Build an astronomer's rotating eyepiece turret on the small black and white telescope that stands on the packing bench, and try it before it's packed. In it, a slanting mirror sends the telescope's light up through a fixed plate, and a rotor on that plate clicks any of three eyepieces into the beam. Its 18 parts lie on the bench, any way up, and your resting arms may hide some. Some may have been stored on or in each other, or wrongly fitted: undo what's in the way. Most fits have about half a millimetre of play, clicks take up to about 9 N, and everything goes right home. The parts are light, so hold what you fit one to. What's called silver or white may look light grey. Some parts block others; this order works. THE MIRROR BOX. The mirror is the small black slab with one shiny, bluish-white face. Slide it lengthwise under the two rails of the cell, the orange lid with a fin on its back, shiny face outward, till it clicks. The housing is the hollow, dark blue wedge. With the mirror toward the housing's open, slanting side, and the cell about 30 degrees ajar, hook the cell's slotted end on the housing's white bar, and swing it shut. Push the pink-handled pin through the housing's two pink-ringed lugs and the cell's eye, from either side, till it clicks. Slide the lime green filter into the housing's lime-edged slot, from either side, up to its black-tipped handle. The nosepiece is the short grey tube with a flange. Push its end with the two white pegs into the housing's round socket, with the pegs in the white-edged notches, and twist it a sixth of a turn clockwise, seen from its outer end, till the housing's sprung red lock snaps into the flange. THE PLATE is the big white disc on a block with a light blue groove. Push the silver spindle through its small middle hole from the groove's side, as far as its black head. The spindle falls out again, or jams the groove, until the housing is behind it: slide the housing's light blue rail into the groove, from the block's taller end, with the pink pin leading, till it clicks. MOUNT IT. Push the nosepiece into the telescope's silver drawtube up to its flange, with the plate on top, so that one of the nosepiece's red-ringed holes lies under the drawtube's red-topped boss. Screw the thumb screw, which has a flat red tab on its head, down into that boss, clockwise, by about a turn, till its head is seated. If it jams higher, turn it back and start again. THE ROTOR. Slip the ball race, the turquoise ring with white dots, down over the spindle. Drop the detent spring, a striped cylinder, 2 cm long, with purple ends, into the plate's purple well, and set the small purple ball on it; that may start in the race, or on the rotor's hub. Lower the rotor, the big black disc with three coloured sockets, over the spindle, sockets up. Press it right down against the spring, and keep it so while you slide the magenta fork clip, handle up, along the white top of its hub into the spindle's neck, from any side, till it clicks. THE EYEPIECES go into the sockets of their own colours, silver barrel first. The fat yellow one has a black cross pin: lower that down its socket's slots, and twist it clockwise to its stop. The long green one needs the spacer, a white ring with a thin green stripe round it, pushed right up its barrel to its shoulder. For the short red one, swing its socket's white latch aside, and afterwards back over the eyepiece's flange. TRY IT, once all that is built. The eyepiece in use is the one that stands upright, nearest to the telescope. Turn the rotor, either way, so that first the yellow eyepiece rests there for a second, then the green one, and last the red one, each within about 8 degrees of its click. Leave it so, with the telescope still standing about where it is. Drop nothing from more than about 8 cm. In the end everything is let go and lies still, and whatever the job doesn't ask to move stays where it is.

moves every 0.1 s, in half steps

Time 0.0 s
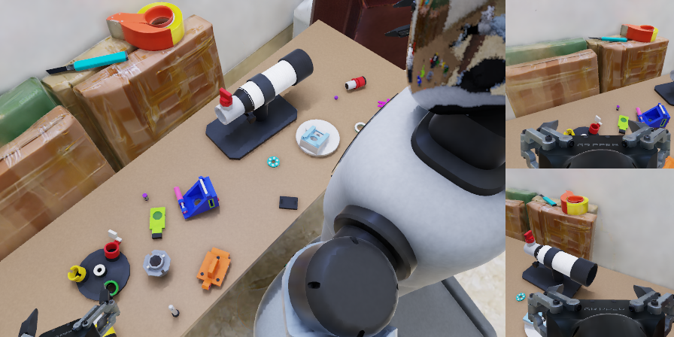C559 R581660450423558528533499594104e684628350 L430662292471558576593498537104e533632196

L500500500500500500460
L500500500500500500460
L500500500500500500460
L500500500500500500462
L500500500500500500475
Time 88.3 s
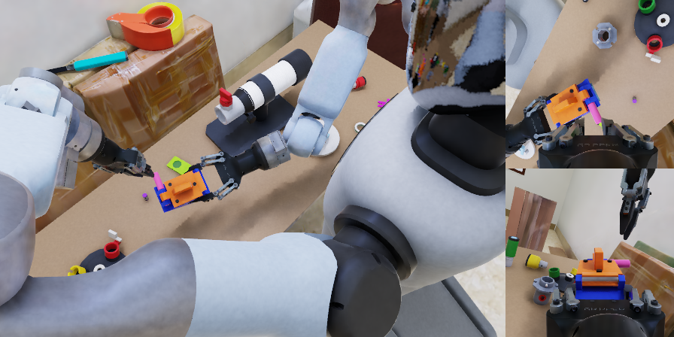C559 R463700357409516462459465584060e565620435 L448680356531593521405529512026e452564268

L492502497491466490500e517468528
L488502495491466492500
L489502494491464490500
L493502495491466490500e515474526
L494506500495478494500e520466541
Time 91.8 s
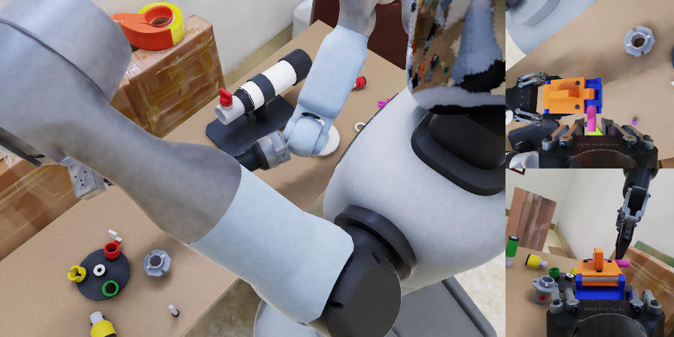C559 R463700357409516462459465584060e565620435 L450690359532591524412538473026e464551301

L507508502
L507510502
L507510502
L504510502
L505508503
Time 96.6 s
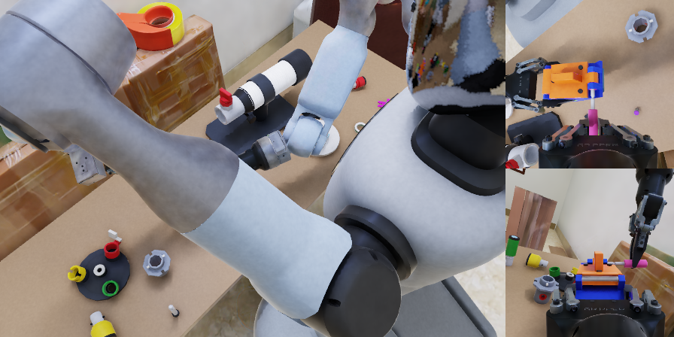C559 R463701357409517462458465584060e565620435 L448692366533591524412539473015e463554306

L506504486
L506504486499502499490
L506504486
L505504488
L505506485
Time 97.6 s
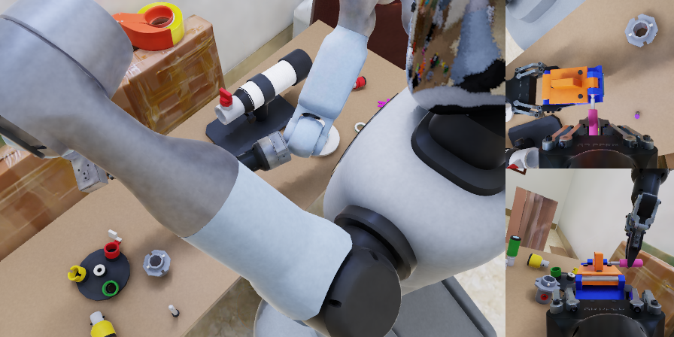C559 R463701356409517461458465584060e565620435 L450692363533591525411539474015e463553304

R496498504 L513510475496502498490
R497498505 L513512475
R495498507 L513512475
R498500504 L510508481
L509506484
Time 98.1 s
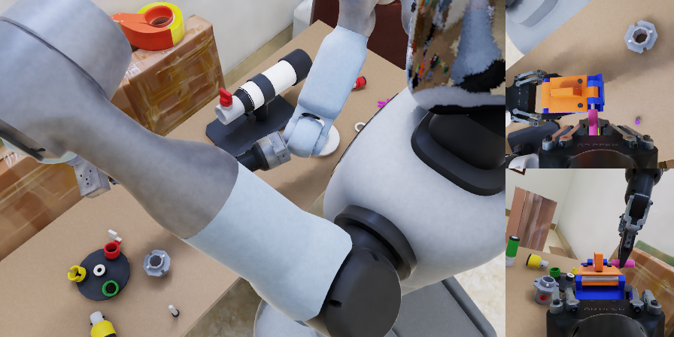C559 R463700357409516462458465584060e564620435 L451694361533591524411539475015e463553303

L509506484
L509506484
L509506484
L510508481
L510508478
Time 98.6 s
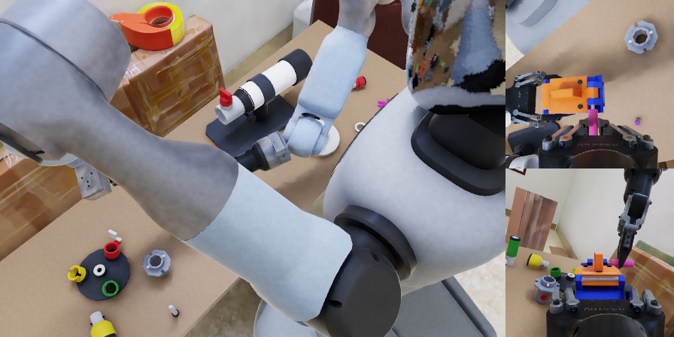C559 R463701356409516461458465584060e565620435 L451694360533591524411538475015e463553303

L511508479
R498498504 L511510477
R498498504 L513510475
R498498504 L513510475
R497498505 L513512472495500497490
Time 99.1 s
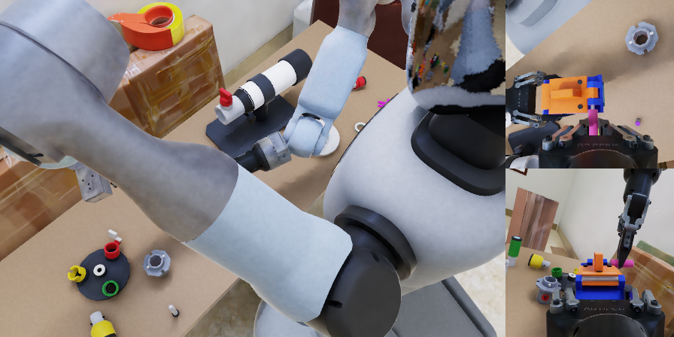C559 R463701356410517461457465584060e565620435 L452694360532591525411539475015e463553302

R495498507 L514512471496498496490
R495498507 L513512472496498496490
R494498508 L500500500500500500490
R497498505 L500500500
L503502495
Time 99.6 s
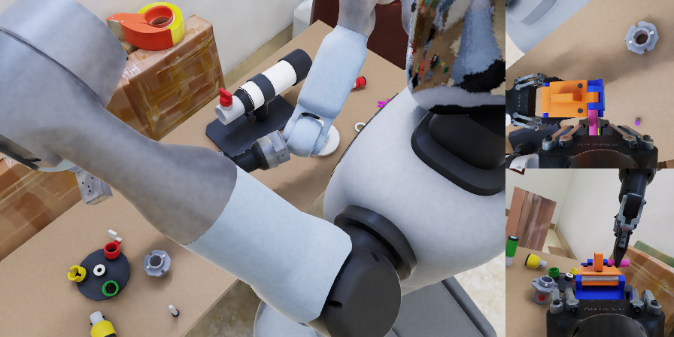C559 R462700357409516462459465584060e565620435 L451694360532591526411539475015e463553301

L506504489
L506504489
L506504489
L505504490
L505502490
L505502490497498497514
L503502492497500497510
L502502493499500499508
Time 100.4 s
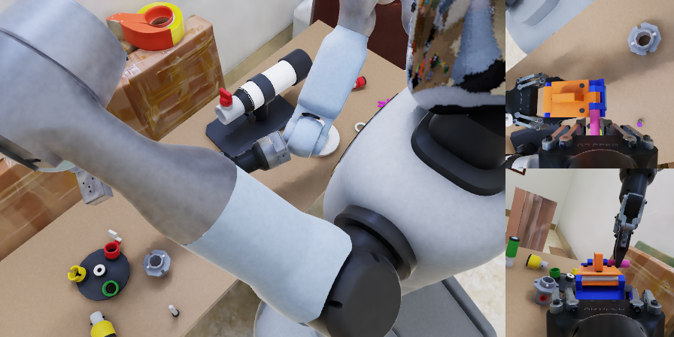C559 R463700357409516462458465584060e565620435 L452694359533591526412540475023e463553301

L498504494
L499502496
L500502494
L500502494
L499502496
L499502496
L499502496
L499502496
L499502496
L499502496
L499502496
L499502496
L495490494
L491480492
L486472494
L489480496
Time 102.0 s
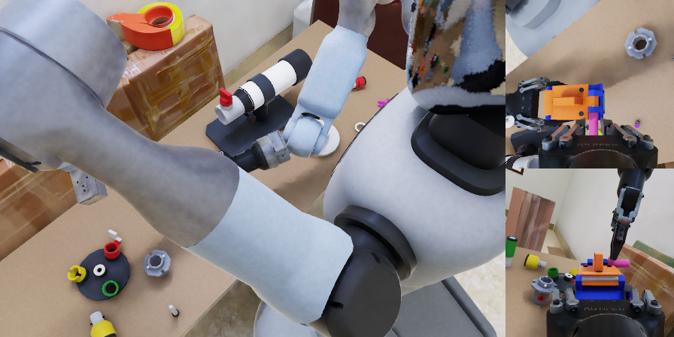C559 R462700358409516463460465584060e565620435 L451691357534591525412539474023e464551299

R504500496497498497490 L489478499506500498500
R508498488493494495490 L489470499509500495500
R508496491492494494490 L483468496512500495500
R506498495492496494490 L485466498513500494500
R506496495493498495490 L487472498512500495500e501494480
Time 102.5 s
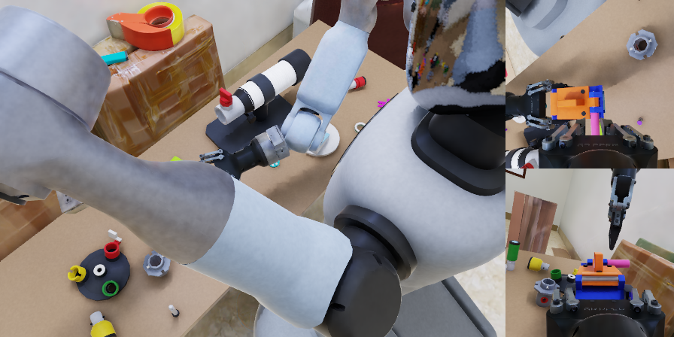C559 R463699358410518460456471585060e566618436 L450685355539587530414546478023e462552292

R513494491485494486490 L490478495519500491540e486508467
R521490487476488479490 L495484488526502485540
R523484490473486479490e547484517 L495492483529500482539
R525486492473486479490e557498519 L498498483531500483520
R523482496471488480490 L503502482531500483509
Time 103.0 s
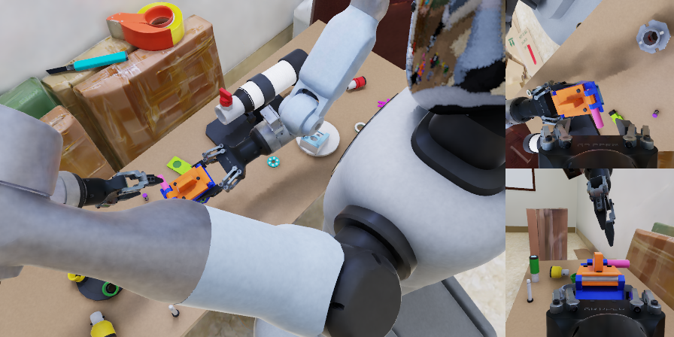C559 R468697356419523447445498584060e574614439 L450683351551571548421561493071e455559280

R523482493471486483490 L504506480531500483500
R521482497473488484490e541508510 L507508481532500485500
R523484499473490484490e543518510 L507508481531500486500
R514490498481494490490 L504504489519500491500
R516492497482492492490 L505504490520498493500e486544457
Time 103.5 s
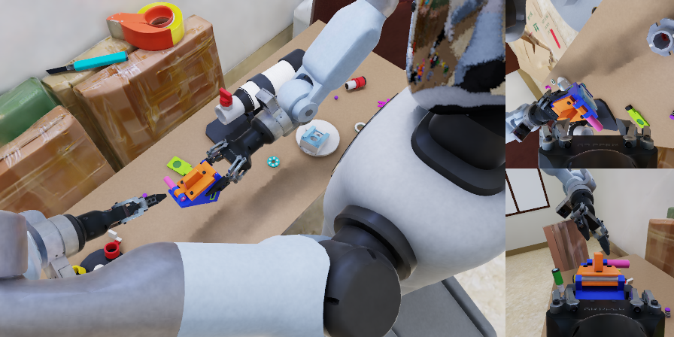C559 R472693355427521435439523576060e582615441 L453685346558552562429570508072e448572267

R522490494475490487490 L510500491526500490500e486554445
R517494498479494489490 L509506486520498490500
R516492497482494492490 L507502493522498494500
R520490496478492490490 L513500491524498494500
R518492500478492490490 L514504485522496494500
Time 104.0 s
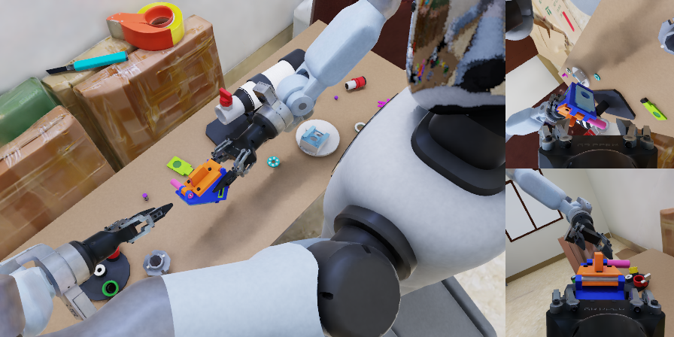C559 R477691355433514427437542566060e584617441 L457687342561535571434572521072e446584257

R518492500479492492490 L515502487522496494500e502548451
R517492498479492492490 L518498487522496494500e505550448
R517492498479494492490 L519498488522494494500
R514496498485496495490e485496498 L513496494516498497500
R513496497488496495490e479490497 L514496495513498497500
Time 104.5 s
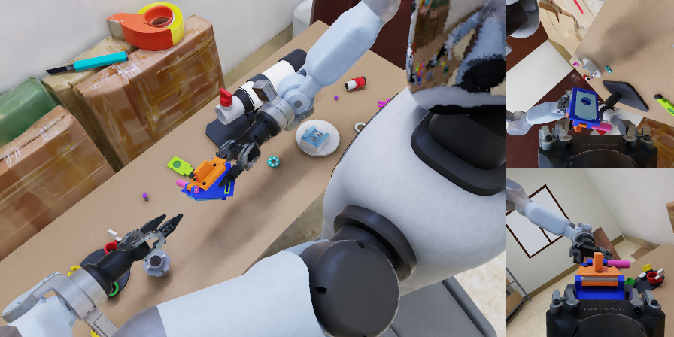C559 R480689355437506423438556555060e584619441 L463687338560520577437571531072e446594248

R514496495486492494490 L513492497516496500500e508530469
R514494498485494495490 L516494494516496497500e511532464
R511496498488496495490 L514492498516496497500
R512494495488496495490e485498498 L514492498514498498500
R509494498490498498490e482492497 L509494498509498498500
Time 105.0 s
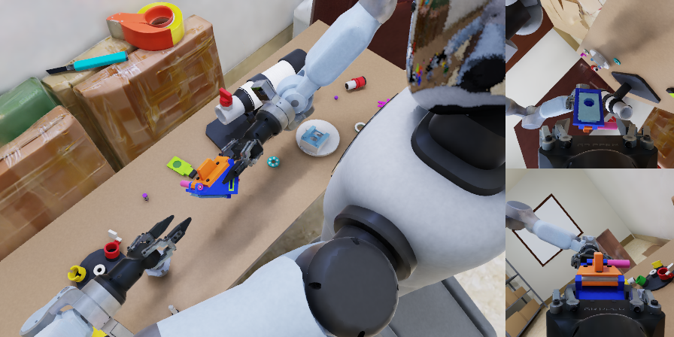C559 R482687355440500420438563547060e582619441 L467687336559510580438569537072e447600242

R509500495 L504496504
R507500496496498498490 L504494510504498502500e506512486
R504498496 L506494513e505512485
R504498496e483490496 L506494510504498499500
R507498493e480488496 L505494509
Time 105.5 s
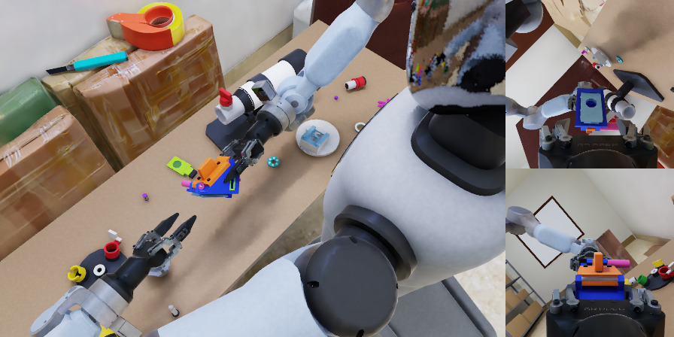C559 R482687356440500420439565546060e580618440 L469686338558508581438568538072e448601240

R507498493497496500490 L504496507504500499500
R504498496 L504494510
L504496510504500502500e503510492
R503500497 L504496510e504510489
R504500496496498498490 L502494509
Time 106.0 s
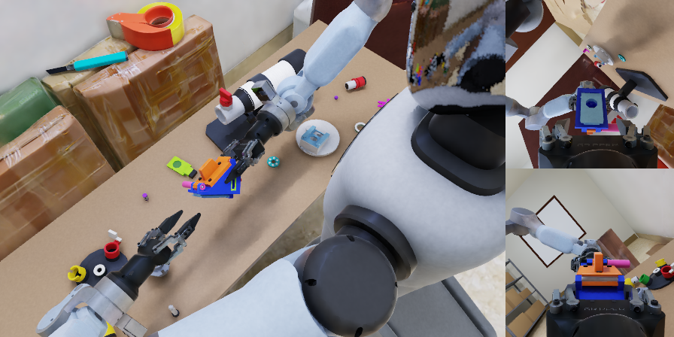C559 R483687355441499419438565544060e579617440 L472686339558506581438568540072e448603240

R504498496e485492498 L504494507503500500500
R503500500e483488496 L504494507506500500500
L504496510
R501498501499500499490 L504496510
L502494509e503508492
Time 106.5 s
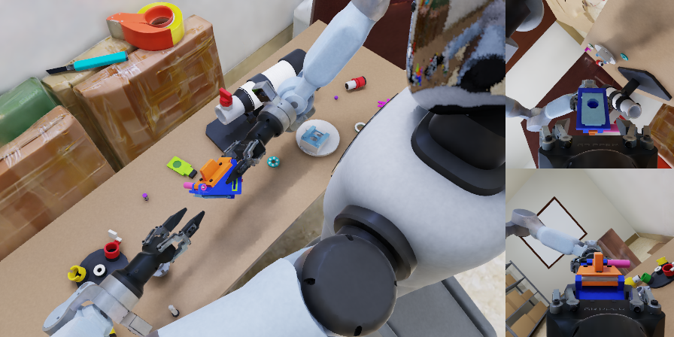C559 R484687355441498419439567543060e577616440 L474686340558504581438567541072e448604240

L500496506e505508490
L496496504
L496496504
L494496502
L494496502
L494498502
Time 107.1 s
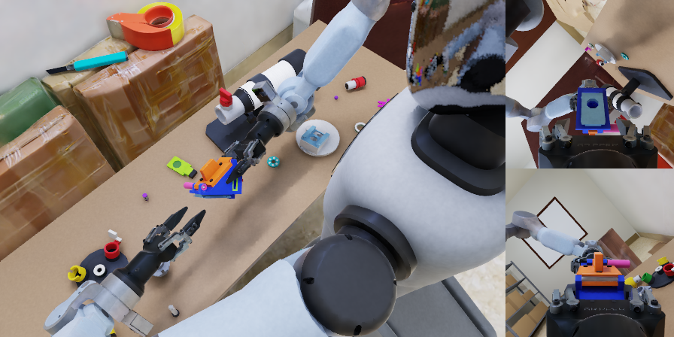C559 R484687355441498419439567543060e577616440 L474686341558504581438567541072e448605239

L496498501
hold
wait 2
L506500510503500497500
L513502521
L516506515
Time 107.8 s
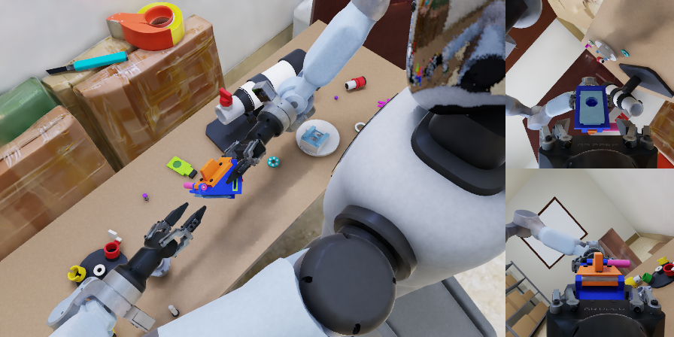C559 R484687355441498419439567542060e577616440 L474686343558502581438566542072e447605242

L516504515
L516502518
L517500519
L515500516e500512500
L515502514e500514497
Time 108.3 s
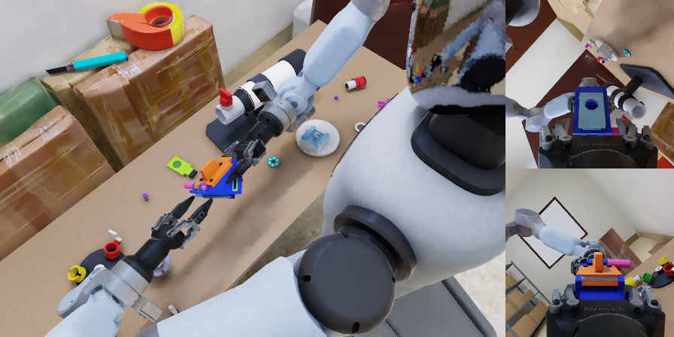C559 R484687355441498419439567542060e577616440 L477686348558503581438567542072e446606243

L513500512
L512502511
L512502511
L512502511
L511502509
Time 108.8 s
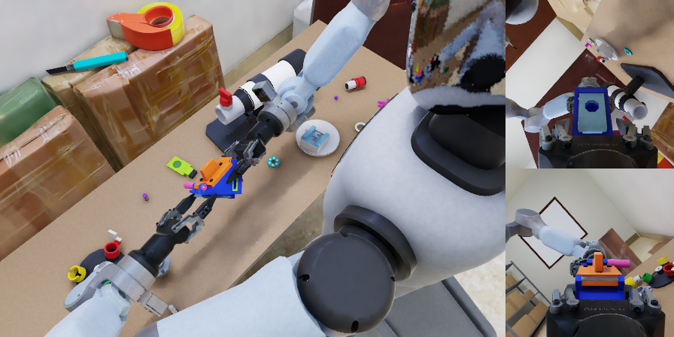C559 R484687355441498419439567542060e577616440 L479686350558502581438567542072e446607244

L508500506
L508500506
L509502508e500510497
L511500509e500512497
L508500506
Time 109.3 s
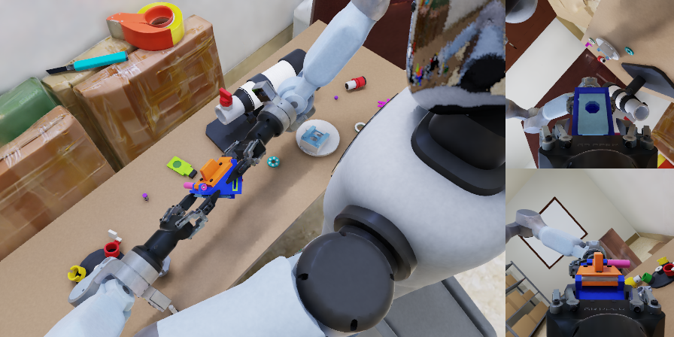C559 R484687355441498419439567543060e577616440 L481686352558502581438566542072e446607244

L508502506
L508504506
L509502508
L509500508
L509500508
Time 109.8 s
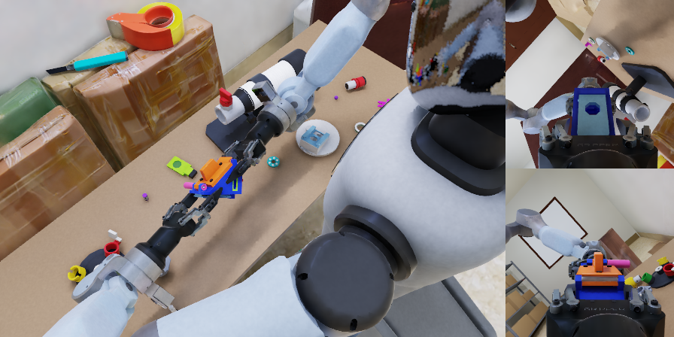C559 R484687355441498419439567543060e577616440 L482686354558502581438567542072e445608245

L508502506501500499460
L505502503501500499460
L504502499499502499460
L501502499499502499460
L501502499499500499460
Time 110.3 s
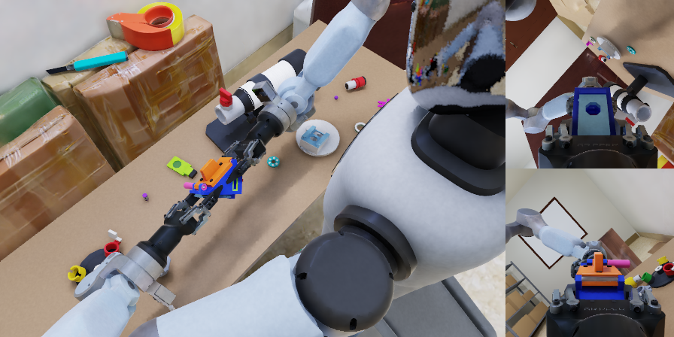C559 R484687355441498419439567542060e577616440 L483686354558502581439567542060e445608246

L501502499500500500460
hold
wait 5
R500500500499500501514
R500500500499500501510
R500500500500500500508
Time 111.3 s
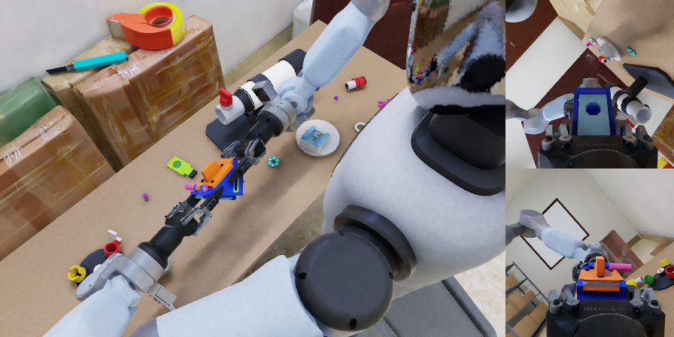C559 R484686355442497419438566542068e577616440 L483686354558502581439567542060e445608246

R500508500
R503506500 L499498501
R503504500
hold
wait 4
R506502510
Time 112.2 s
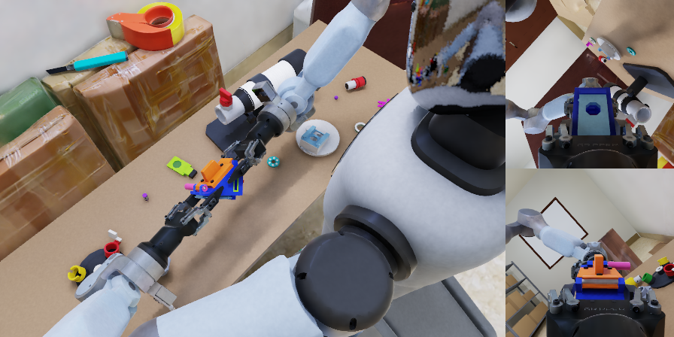C559 R484687355442498419439567542069e577616440 L483686354558502581439567542060e445608246

R513502521
R515502526
R509500519
R510500518
R514500522
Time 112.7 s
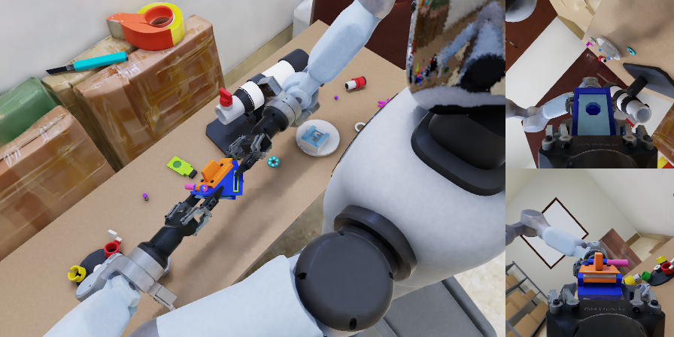C559 R488687359442498419439567542069e580615440 L483686354558502581439567542060e445608246

R515502529e507488502
R514502528e504488502
R515502526
R514500528
R514500528
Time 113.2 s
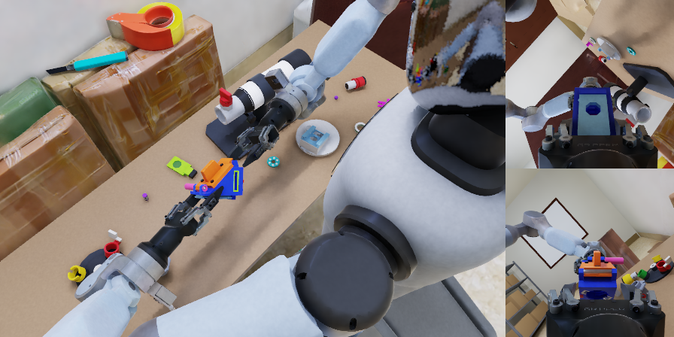C559 R492687366442498419439567542069e583613441 L483686354558502581439567542060e445608246

R510500520 Le505506490
R500506516503504497500 L502498490e508506479
R492510512505506493500 L506502476
R492510509506506492500 L510502469
R491510508505506493500 L510502469
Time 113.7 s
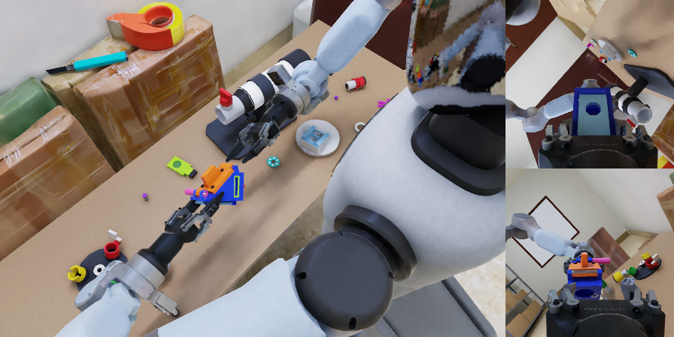C559 R491690369439503421444568547069e585611441 L483686350558502581439567542060e447609241

R491510508505506493500 L509500471
R491510508505508493500 L508500469
R493506507503506495500 L509500474
R493506504503504495469 L510502475
R489508502505506493469 L510500472
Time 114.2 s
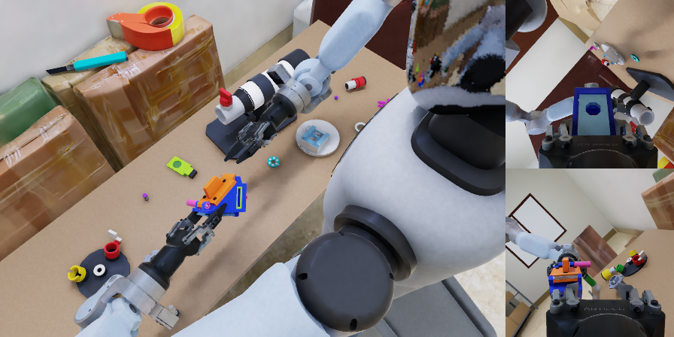C559 R489693371435510425451569553052e585609442 L485686343558502581439566543060e450608235

R489508499505506493478 L508500469
R489508496503504495494 L509500471
R489508499503504495500 L509500471
R489508499505506493500 L510500469
R489508499505506493500 L509502471
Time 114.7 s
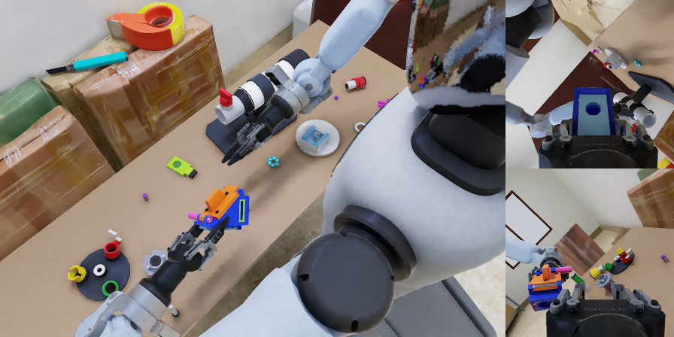C559 R486696372431517429458569558039e584606441 L486686336558502581439566542060e455609229

R490504498503504495500 L507500475
R486510499505506493500 L507500475
R480516502508510491500 L510500472
R482516500508510488500 L510502469
R482514500508508488500 L509500471
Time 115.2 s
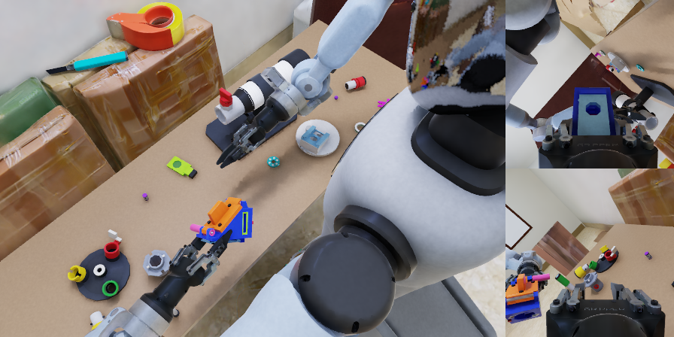C559 R482700373428528436469569565039e582603441 L488686329558502581439567543060e460609222

R482516500511510488500 L505500482
R480516502511512488500 L503500495
R480516499509510486500
R485512498508508491500
R484510500509508489500
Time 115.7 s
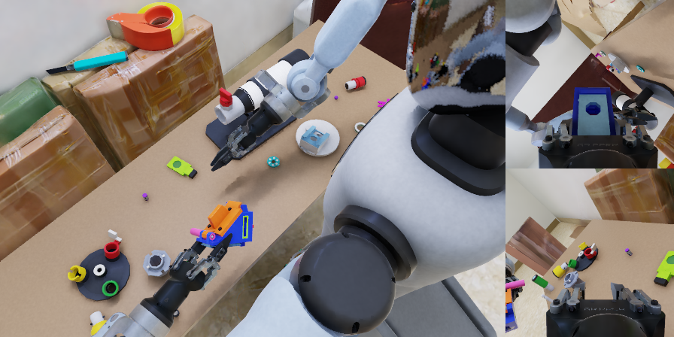C559 R477705375426542447483565574039e578599439 L488686328558502582439567542060e462610220

R481516503511512485500
R479514500512512487500
R488506495506506492500
R486506496508508491500
R481516506514514485500
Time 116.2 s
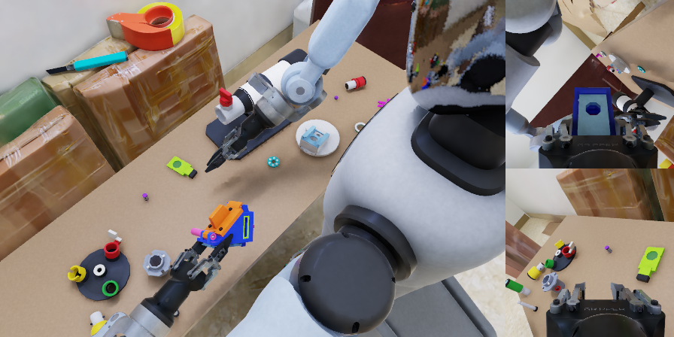C559 R473710377427555460500558581039e572594437 L488686328558502581439567542060e462610220

R482510497512510487500
R482512500514512485500
R481516506517516483500
R485506495512510489500
R486508499515510487500
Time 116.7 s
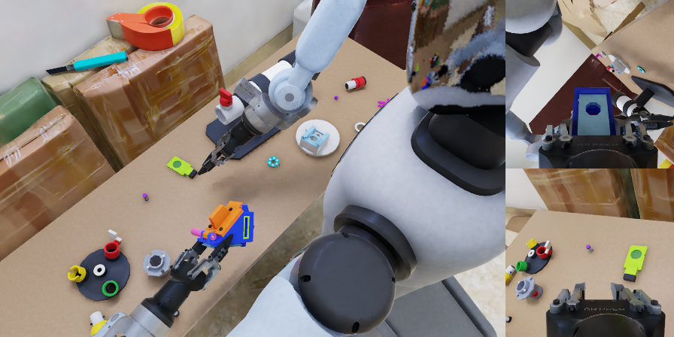C559 R470715380432570477518546587039e563590433 L489686328558502581439567542060e462610220

R487516509518516481500
R485504498511508488500
R490506501511510488500
R488512513518516484500e476516491
R483502499513510491500e493528504
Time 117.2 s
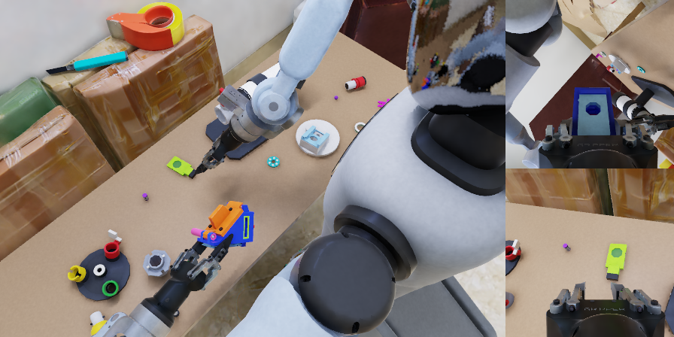C559 R468718382441581496534529589039e554589428 L489686328558502581439567542060e462610220

R489506499511512488500
R495512510515516484500
R489502499512510489500e481528493
R490502506512512489500e487540501
R495510507514516485500
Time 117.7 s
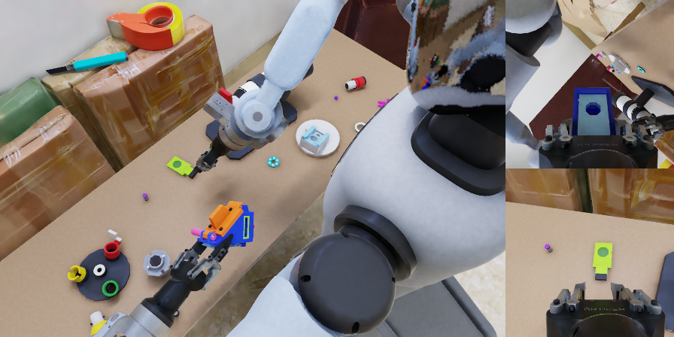C559 R468720385451587511546515588039e550594426 L489686328558502581439567542060e462610220

R492506499511512488500
R489504499506506495500e493540501
R493508504504504496500e509554516
R499512499
R493508498501504499500
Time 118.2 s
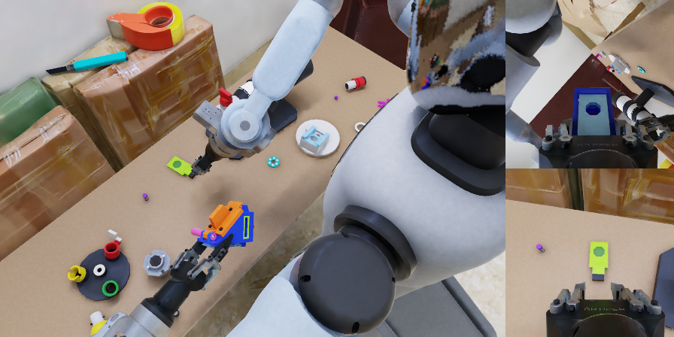C559 R467722386458589520552505585039e547602425 L489686328558502581439567542060e462610220

R494508502e507542507
R494508500501504499500e511552512
R500512500499504496500
R494508500500502497500
R493508501501504499500e501534501
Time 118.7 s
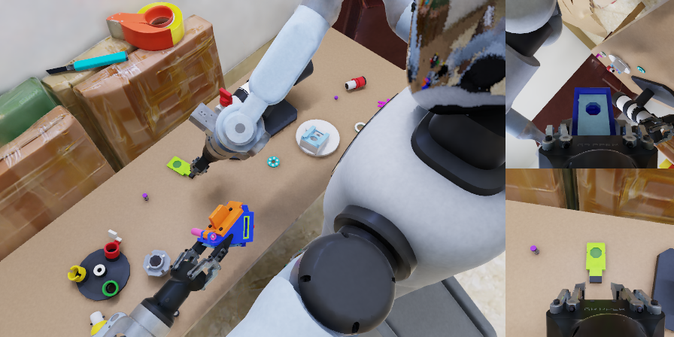C559 R466724387461589523554502584039e547609426 L489686328558502581439567542060e462610220

R494510500501504499500e504540502
R497512500500504497500
R497506503
R496502498
R497502497e500514500
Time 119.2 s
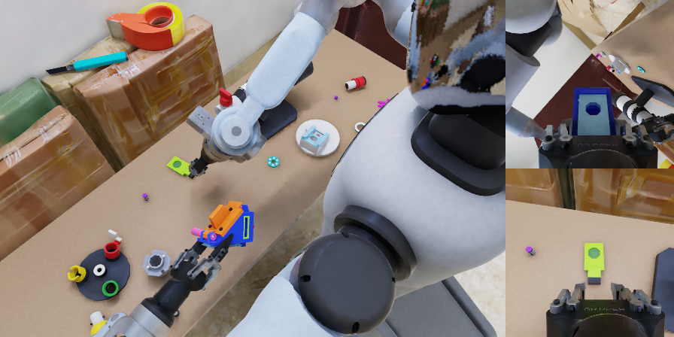C559 R465726388462589525556500583039e547614426 L489686328558502581439567542060e462610220

R499502496e501514501
hold
hold
hold
R489516502
R483528505501500499500
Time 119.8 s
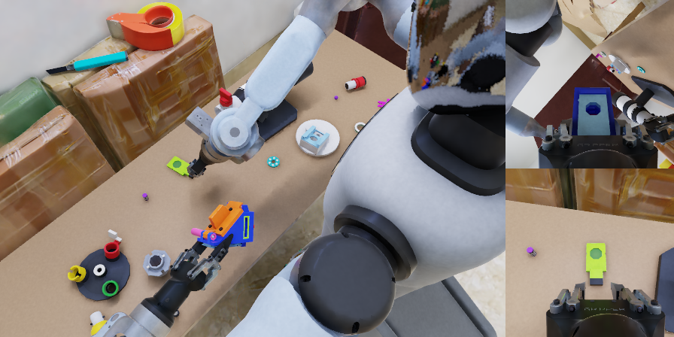C559 R464728387462589525556501583039e547616426 L489686328558502581439567542060e462610220

R484532506
R488524505
R493522507
R493520504
R496518504
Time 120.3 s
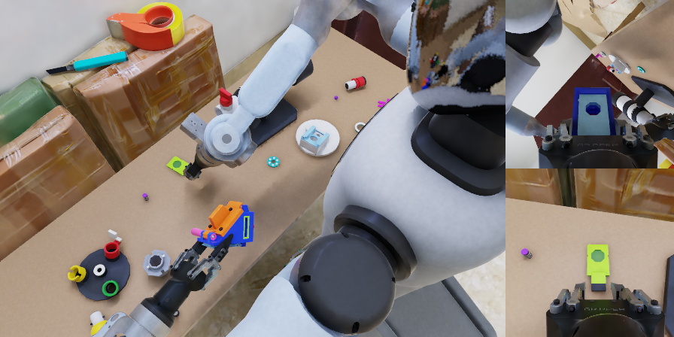C559 R461733389463589525556500583039e545619424 L489686328558502581439567542060e462610220

R499510501
R500510500
R497510500e503514500
R499512501e503516500
R499512501
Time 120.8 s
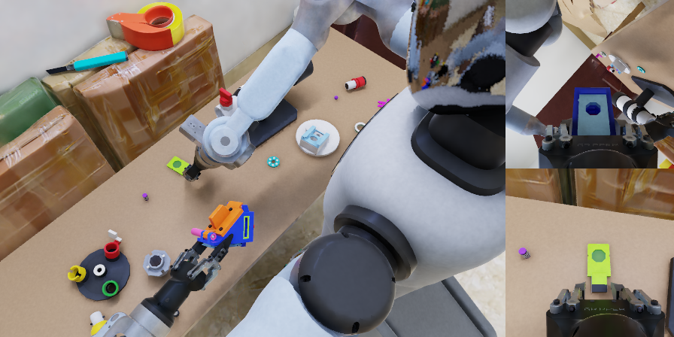C559 R460735389463589525556500583039e545621423 L489686328558502581439567542060e462610220

R497510503
R497508503
R500504500499498499461
R501502499499498499461
R501502501500500500473
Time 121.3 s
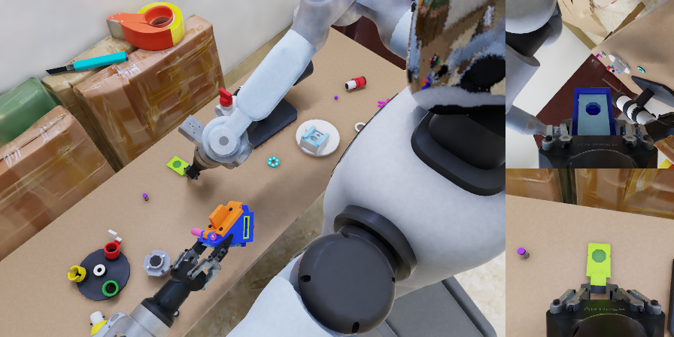C559 R460736389463590524555500583024e545622423 L489686328558502581439567542060e462610220

R501502501500500500477
R501500501500500500477
R500502500501500499477
R501502499
hold
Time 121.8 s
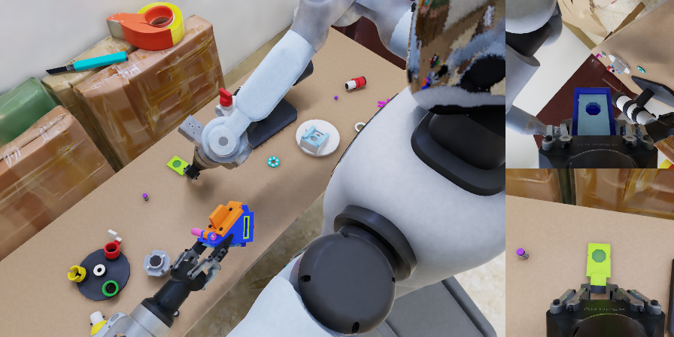C559 R459736390463589525555500583024e545622423 L489686328558502581439567542060e462610220

hold
hold
R501488499
R501476499
R497466500
R493474501
